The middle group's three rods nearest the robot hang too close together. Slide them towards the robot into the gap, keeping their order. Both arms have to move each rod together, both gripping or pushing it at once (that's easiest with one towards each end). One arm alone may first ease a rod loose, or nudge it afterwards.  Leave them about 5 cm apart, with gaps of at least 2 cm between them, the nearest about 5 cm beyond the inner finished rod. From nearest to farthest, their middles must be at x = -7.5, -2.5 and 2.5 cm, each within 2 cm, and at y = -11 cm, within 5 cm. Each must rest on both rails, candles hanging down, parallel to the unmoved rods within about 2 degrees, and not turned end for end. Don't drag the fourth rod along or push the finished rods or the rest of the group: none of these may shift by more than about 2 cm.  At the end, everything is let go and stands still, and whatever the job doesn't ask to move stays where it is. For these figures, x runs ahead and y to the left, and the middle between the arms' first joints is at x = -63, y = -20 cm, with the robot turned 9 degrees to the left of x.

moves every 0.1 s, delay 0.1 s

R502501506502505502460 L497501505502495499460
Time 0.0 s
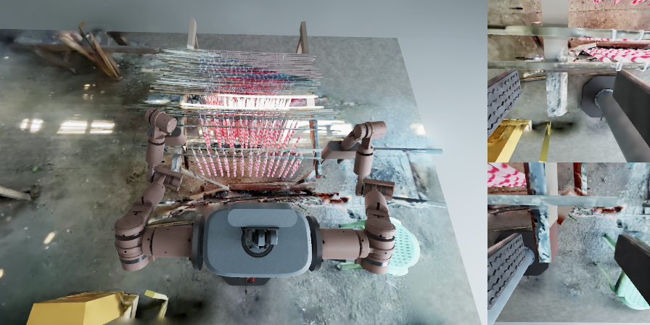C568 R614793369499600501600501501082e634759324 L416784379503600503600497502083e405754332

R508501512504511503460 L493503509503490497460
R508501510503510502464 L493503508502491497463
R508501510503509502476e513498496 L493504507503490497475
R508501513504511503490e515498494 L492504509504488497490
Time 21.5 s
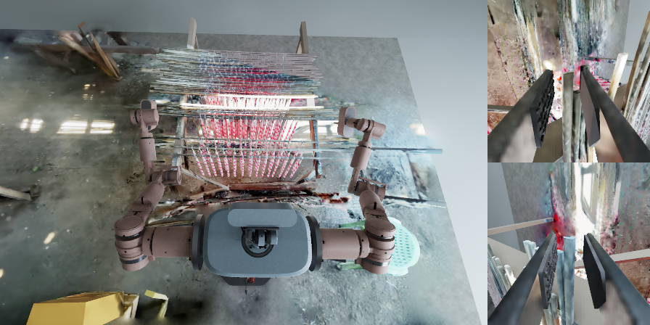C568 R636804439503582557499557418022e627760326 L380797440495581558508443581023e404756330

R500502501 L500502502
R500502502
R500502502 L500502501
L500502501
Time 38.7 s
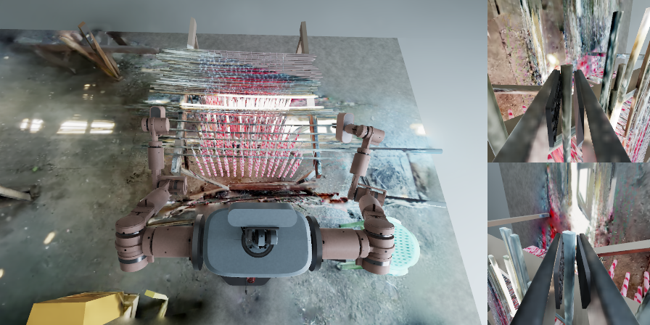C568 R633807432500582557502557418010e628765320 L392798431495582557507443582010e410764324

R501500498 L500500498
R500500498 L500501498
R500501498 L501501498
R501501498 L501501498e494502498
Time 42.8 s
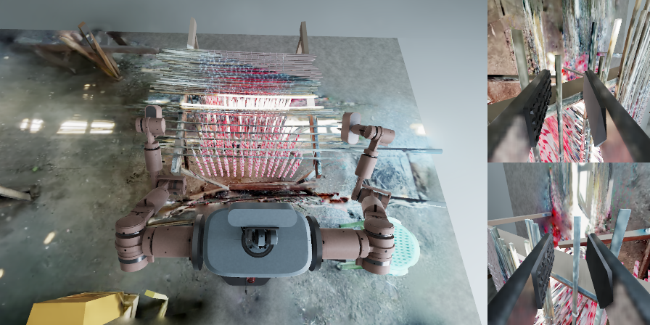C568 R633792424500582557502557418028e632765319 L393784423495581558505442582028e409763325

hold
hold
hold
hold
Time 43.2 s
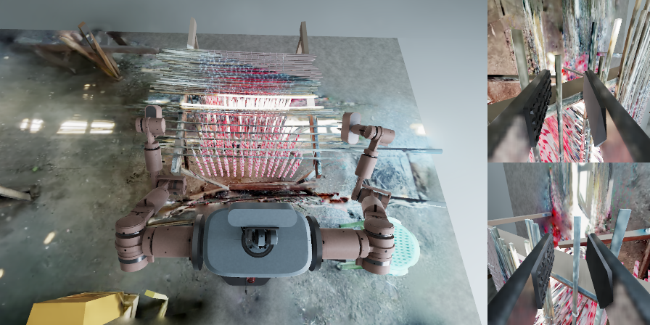C568 R633792424500582557502557418028e632765319 L393784423495581558505442582028e409763325

done
